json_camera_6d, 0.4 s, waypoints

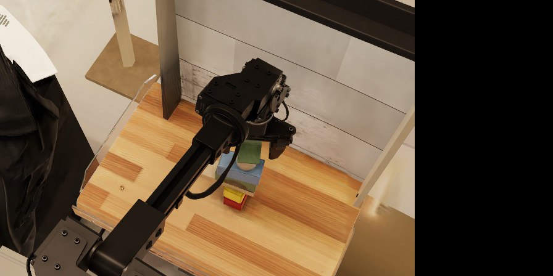R 54 11 763, -1 43 90, -100 -9 3, 50. Camera 874, 0 -44 -90
{"arm": {"position": [0.054, 0.011, 0.763], "rotation": [-0.092, 0.898, -0.431, -0.996, -0.089, 0.027], "gripper": 0.050}}

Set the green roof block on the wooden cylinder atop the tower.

{"arm": {"position": [0.056, -0.009, 0.726], "rotation": [-0.100, 0.902, -0.419, -0.995, -0.093, 0.038], "gripper": 0.052}}
